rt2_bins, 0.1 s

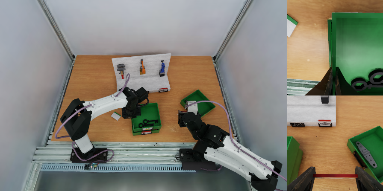R 195 -217 179, 82 11 -56, 13 -99 -1, 55. L 200 67 91, 1 -2 -100, 12 -99 2, 3. Camera -156 5 951, 50 0 -86, 0 -100 1

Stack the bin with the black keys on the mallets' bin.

0 128 128 128 128 128 128 214 127 129 128 128 128 128 255
